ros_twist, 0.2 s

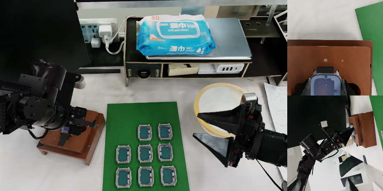R 300 -104 185, 42 90 -10, -23 0 -97, 51. L 392 185 76, 40 -11 -91, -30 -95 -2, 36. Camera 72 19 604, 59 -3 -80, -5 -100 0

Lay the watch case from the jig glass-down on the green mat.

right_twist: {linear: {x: 0.003, y: 0.045, z: 0.000}, angular: {x: 0.00, y: 0.00, z: 0.00}}
right_gripper: {position: 0.051}
left_twist: {linear: {x: -0.020, y: -0.023, z: 0.086}, angular: {x: -0.31, y: 0.10, z: 0.08}}
left_gripper: {position: 0.026}
